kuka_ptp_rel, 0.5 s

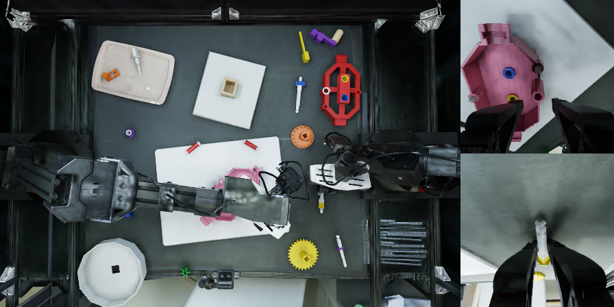R joints -7 -9 66 41 38 57, -72 -279 13, -40 7 -91, -13 -99 -2, 9. L joints -6 50 -48 -9 94 -51, -104 -57 80, -14 13 -98, -74 -68 2, 36. Camera 15 -8 701, 3 -1 -100, 0 -100 1

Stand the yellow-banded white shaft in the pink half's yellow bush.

R: GRIP(0.0)
L: PTP_REL {A1 -0.03, A2 0.16, A3 -0.45, A4 -0.02, A5 0.29, A6 -0.09}
L: GRIP(37.1)
